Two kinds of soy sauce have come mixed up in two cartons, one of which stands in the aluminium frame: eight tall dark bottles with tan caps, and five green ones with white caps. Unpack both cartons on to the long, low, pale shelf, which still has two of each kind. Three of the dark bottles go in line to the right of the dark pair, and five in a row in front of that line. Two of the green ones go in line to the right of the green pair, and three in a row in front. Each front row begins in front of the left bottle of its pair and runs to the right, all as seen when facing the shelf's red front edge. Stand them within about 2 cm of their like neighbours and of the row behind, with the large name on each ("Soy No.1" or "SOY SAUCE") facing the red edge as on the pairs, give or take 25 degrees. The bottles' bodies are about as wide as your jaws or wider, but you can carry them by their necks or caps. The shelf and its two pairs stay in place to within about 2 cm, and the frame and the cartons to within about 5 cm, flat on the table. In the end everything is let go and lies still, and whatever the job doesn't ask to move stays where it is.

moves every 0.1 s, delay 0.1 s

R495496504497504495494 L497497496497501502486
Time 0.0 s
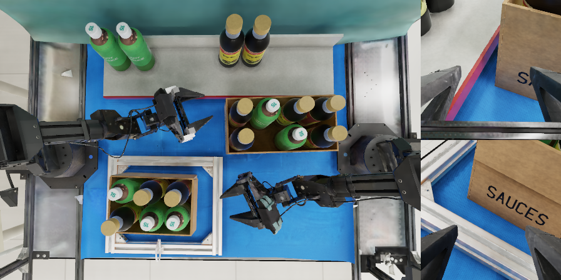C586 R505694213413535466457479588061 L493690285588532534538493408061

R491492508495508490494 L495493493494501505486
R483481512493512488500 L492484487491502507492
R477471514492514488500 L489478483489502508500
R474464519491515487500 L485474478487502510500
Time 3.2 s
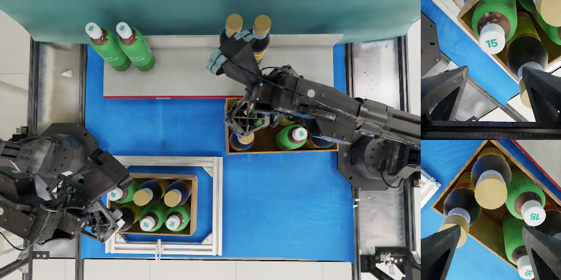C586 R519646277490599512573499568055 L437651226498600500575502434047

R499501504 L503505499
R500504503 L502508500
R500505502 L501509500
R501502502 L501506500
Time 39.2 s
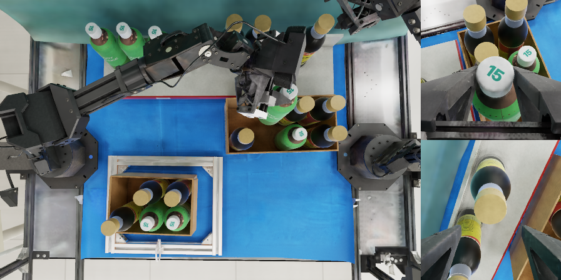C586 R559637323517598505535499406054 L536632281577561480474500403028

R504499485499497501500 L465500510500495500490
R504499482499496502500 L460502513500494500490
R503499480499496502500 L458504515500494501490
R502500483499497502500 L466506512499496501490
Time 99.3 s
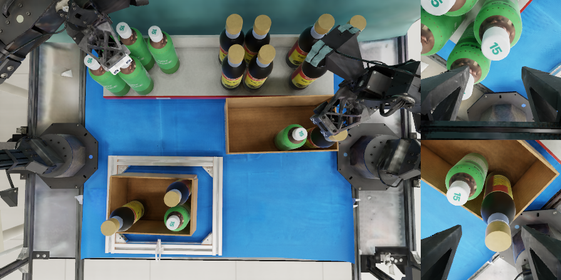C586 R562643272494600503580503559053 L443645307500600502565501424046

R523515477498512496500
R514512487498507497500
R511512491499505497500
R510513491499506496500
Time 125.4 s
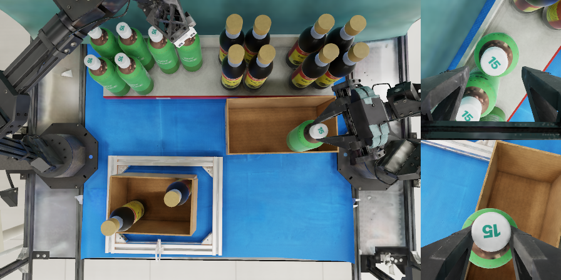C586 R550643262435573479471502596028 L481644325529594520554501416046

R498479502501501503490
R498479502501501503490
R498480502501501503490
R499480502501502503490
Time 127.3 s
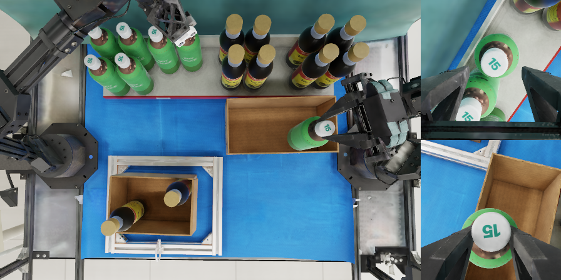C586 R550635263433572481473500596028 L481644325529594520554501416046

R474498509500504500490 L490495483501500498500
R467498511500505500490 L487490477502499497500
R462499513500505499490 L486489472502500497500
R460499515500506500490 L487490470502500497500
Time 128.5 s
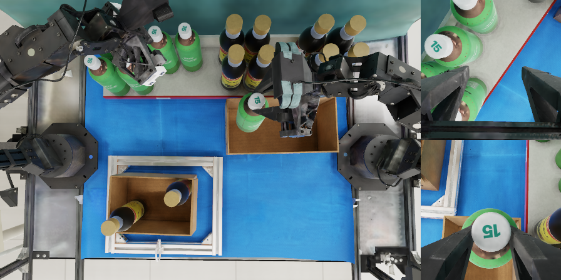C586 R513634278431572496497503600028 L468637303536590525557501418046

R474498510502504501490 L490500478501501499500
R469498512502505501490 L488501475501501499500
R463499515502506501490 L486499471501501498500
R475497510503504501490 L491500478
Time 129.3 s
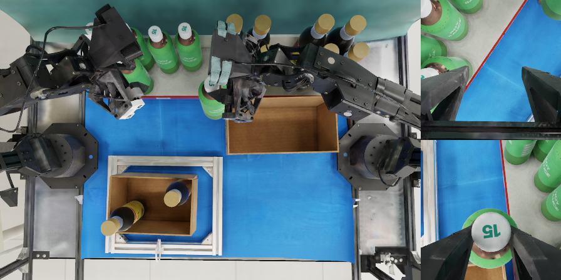C586 R492638287432573506512503599028 L460634288540587527557499418046

R465501517503507501490 L488504470
R468500515503506502490 L489505472499502502500
R469501516503507502490 L490505472498503503500
R469501516503507502490 L490506472498502504500
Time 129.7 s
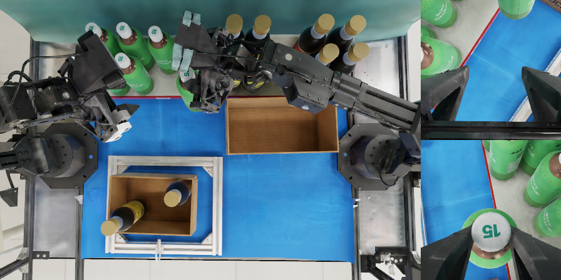C586 R481642293433573512521503598028 L456633279541587526556498417046

R475499513504506502490 L492507476498502504500
R476501514504506502490 L492508476498502504500
R474503515504506502490 L492509475498501505500
R482499512504504502490 L495509480499502505500
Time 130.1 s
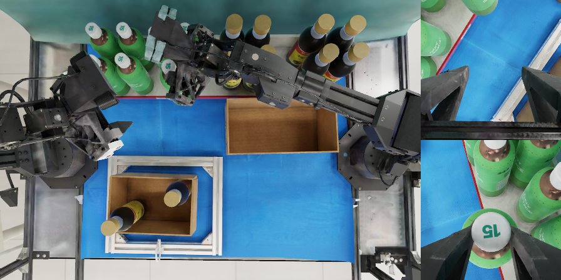C586 R471647298435573518530503595028 L453633271540589524556497417046

R485500510504504502490 L496509481499502506500
R486499510504505502490 L496509483498501506500
R487497509504504502490 L497508485498501505500
R490495507504503502490 L498507486499501505500
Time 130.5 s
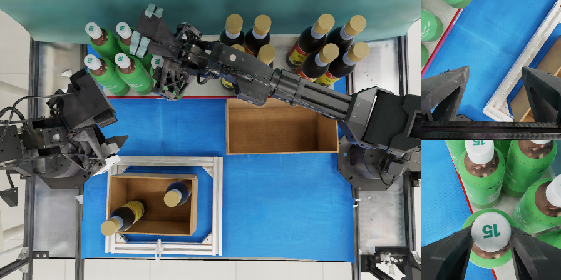C586 R464654303437574523536503593028 L451634264536591521555498416046

R493493506504502502490 L499507489499501505500
R494493504503502502490 L500506490499501505500
R495491503503502502490 L501505492500501504500
R497489502504501503490 L502505493500501503500
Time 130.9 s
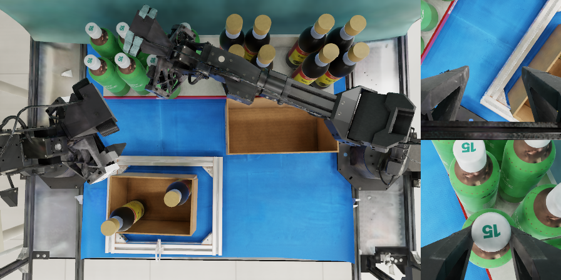C586 R461658305438574524539503592028 L449635261533592520555499416046

R499489501504501503490 L502504493
R499489501504500503490 L502504495500501503500
R500494500504500501490 L502504495500501503500
R500495500503500501490 L502504495500500503500
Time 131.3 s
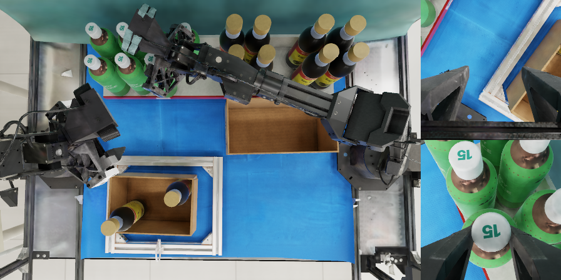C586 R460658306437573526541503591028 L449635259532593520555499416046

R502493500503500501490 L503504496
R502491498503500501490 L503503497
R503489498503500501490 L503503499
R503487499504500501490 L503504499
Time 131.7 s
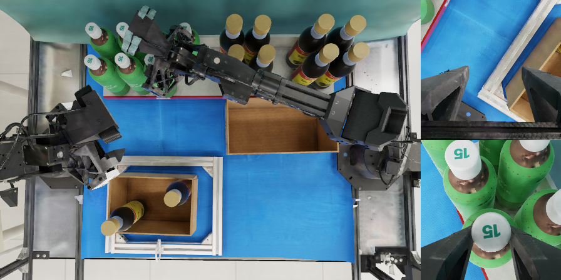C586 R459660306437573526542503591028 L449635259531593519555499417046

R503488499504499501490 L503504499
R503487498504499501490 L502503499
R502486498503499501490 L501501499
R502485498
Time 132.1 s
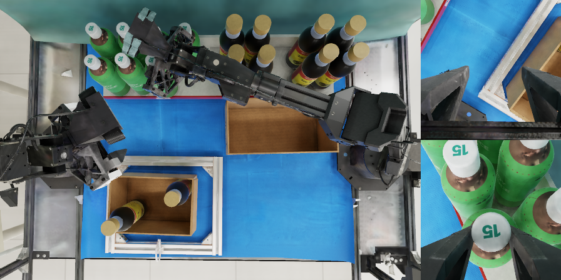C586 R459661306438573527541501591028 L450636258530593520555500416046

R502485499
R502487500
R502491501
R501496501
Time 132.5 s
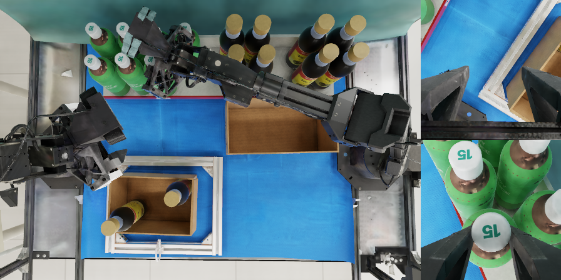C586 R460658306437572528541501591028 L450636258530594520555500416046

hold
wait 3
R500503501
R499508500
R498513500
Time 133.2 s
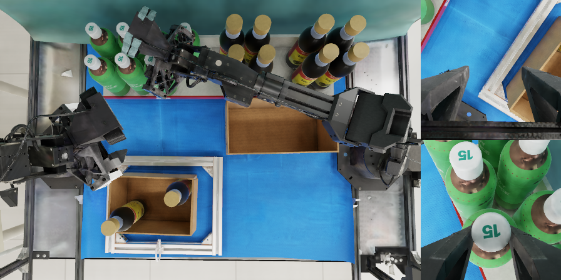C586 R460658306436572528541501591028 L450636258530594520555500416046

R500516501
R500515501
R500512499
R501508500500501500520
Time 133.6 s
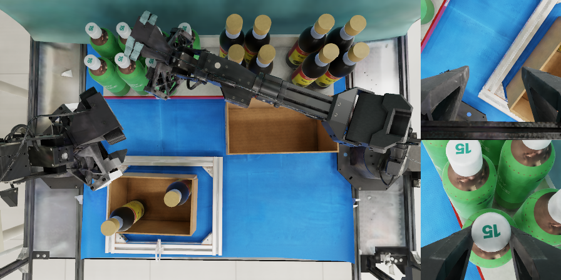C586 R459661306436572528541500591028 L450636258530594520555500416046

R501506500500501500520
R501507500499501500517
R501515499498500498500
R501519499498500497500
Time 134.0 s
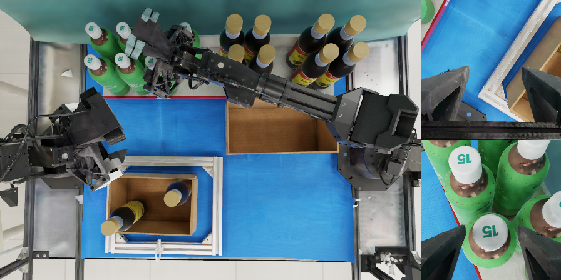C586 R459658306434569529541500591047 L450636258530594520555500416046

R501517500498500497500
R500514500499500497500
R500496500
R500481501
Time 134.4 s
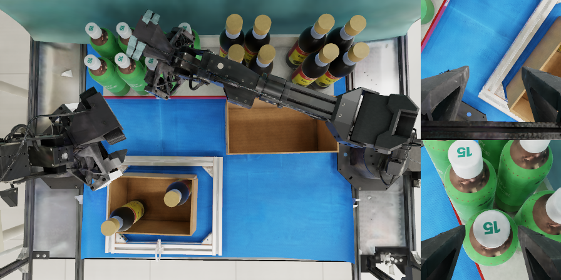C586 R460660306436571528541501591047 L450636258530594520555500416046

R499464501
R499457501
R499466501
R499474501
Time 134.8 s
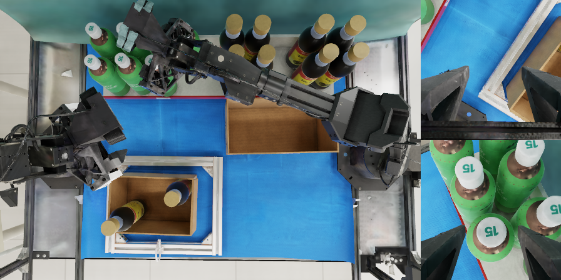C586 R460647306436571528541501591047 L450636258530594520555500416046

R499486501
R499495501
hold
hold
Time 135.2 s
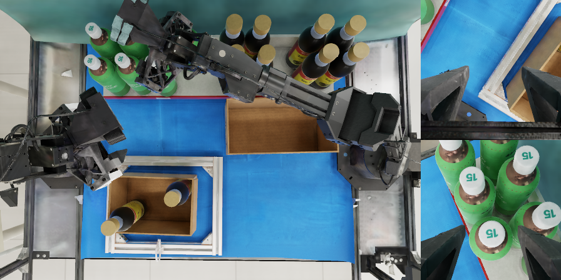C586 R460644306436571528541501591047 L450636258530594520555500416046

hold
hold
hold
hold
hold
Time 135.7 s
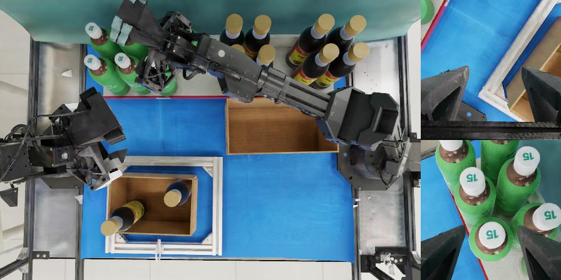C586 R460644306436571528541500591047 L450636258530594520555500416046

hold
R509499495498501498508 L502500497500501499508
R517499490497502495508 L504500494500503499508
R529495483495504493500 L507500491501504498500
R536489476495504493500 L509501490501504497500
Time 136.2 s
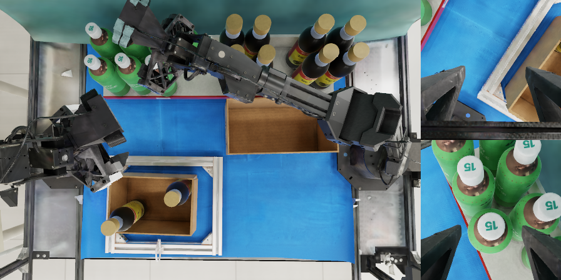C586 R464647304441576527543501590054 L451636257531593519553500415054

R529489478496503495500 L507501492501503498500
R530491479496503495500 L507502492501503498500
R534493478495503494500 L508502490501504498500
R537493476495504493500 L508502489501504498500
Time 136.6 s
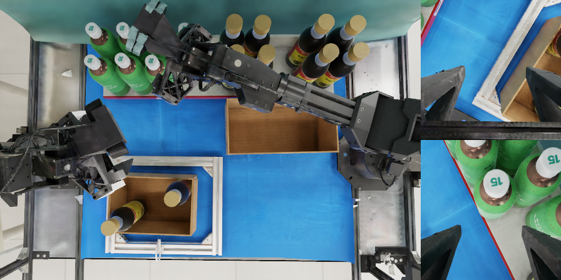C586 R474645297448582525546502589054 L454636253535592518549499413054

R538494475495504493500 L509503488501504497500
R539496474495504493500 L510503488501505497500
R540496474495504493500 L510504487501505497500
R529497482496503494500 L506505491501503499500
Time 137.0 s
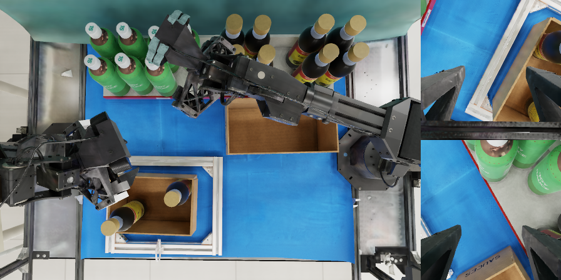C586 R485643290455587522550503586054 L457635250540590517544497410054

R529498482496503494500 L506506491501504499500
R533500480496504494500 L508507489502504498500
R538500475495505493500 L509507487502505498500
R529499481497503495500 L506506490501504499500
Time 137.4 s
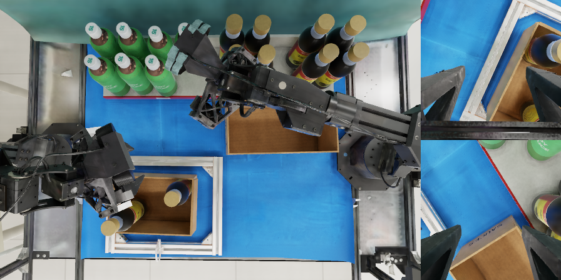C586 R496642284463591520554504584054 L460636246544588516540497408054

R529501481497503494500 L506506490501504499500
R533503480496504493500 L508507490502504498500
R538503476495505493500 L510508486502505497500
R529503482496504494500 L507507490502504499500
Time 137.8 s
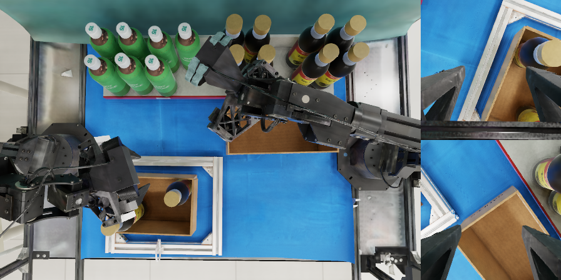C586 R508641276470594517559504581054 L463636241549586514534496406054

R529503481496503494500 L506508490502503499500
R533504480496504493500 L507507490502504498500
R538504476496505493500 L509508487502505498500
R528504481497503494500 L507507490501504498500
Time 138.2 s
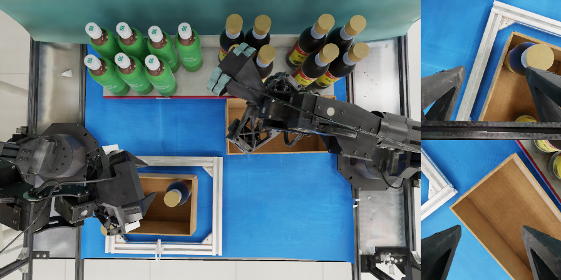C586 R518640270476596514563504578054 L466637237552584513529497404054

R528506482497503494500 L506508491501503498500
R532506480496504493500 L507509490502503498500
R538505477496505493500 L508510488502504498500
R529506482497503494500 L505509491502504499500
